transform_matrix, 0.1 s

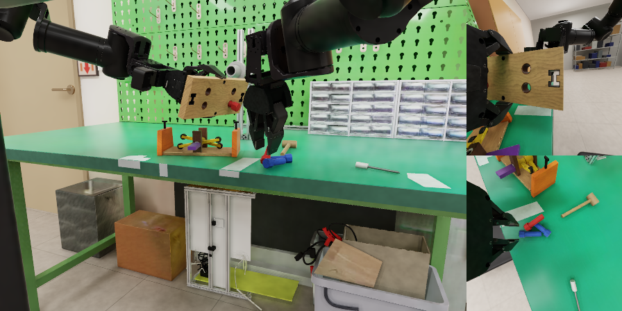R 391 -207 56, 27 11 -96, -38 -90 -21, 31. L 435 -70 161, 9 -94 -33, 6 34 -94, 96. Camera -280 -426 172, 90 40 -19, 41 -91 0
right matrix: 0.884 -0.383 0.267 0.391 -0.422 -0.900 0.106 -0.207 0.199 -0.206 -0.958 0.056; gripper: 0.031
left matrix: -0.994 0.058 0.088 0.435 -0.063 0.340 -0.938 -0.070 -0.085 -0.938 -0.335 0.161; gripper: 0.096

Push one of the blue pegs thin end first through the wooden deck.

right matrix: 0.885 -0.383 0.264 0.392 -0.421 -0.901 0.106 -0.206 0.198 -0.205 -0.959 0.040; gripper: 0.032
left matrix: -0.994 0.058 0.089 0.435 -0.064 0.340 -0.938 -0.070 -0.084 -0.939 -0.334 0.161; gripper: 0.054
